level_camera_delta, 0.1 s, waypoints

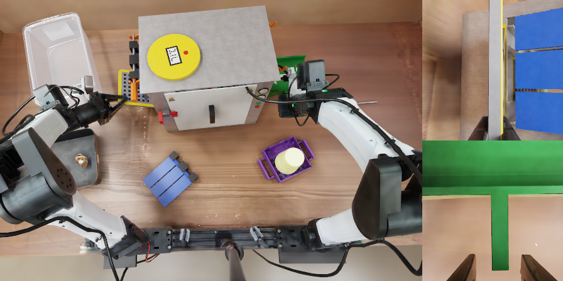R 234 702 332, -3 91 41, 100 0 9, 28. L -276 674 341, 73 36 58, 41 -91 4, 7. Camera 783, -1 96 30, 100 1 0

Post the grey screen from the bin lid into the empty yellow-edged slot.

R505455501510499500501 L508497503499500500493
